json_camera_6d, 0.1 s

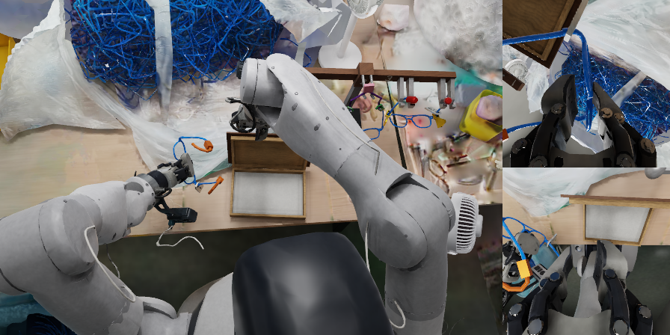R -3 -88 949, -15 22 96, 99 8 14, 26. L -162 -10 1038, 45 -38 81, -85 9 52, 17. Camera 1144, 0 -34 -94
{"right": {"position": [-0.003, -0.088, 0.949], "rotation": [0.049, -0.972, 0.228, 0.987, 0.082, 0.138], "gripper": 0.026}, "left": {"position": [-0.162, -0.010, 1.038], "rotation": [0.272, 0.920, 0.284, -0.850, 0.091, 0.519], "gripper": 0.017}}

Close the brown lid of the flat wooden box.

{"right": {"position": [-0.014, -0.100, 0.981], "rotation": [0.042, -0.982, 0.182, 0.994, 0.060, 0.093], "gripper": 0.026}, "left": {"position": [-0.200, -0.011, 1.049], "rotation": [0.348, 0.898, 0.269, -0.849, 0.180, 0.497], "gripper": 0.000}}
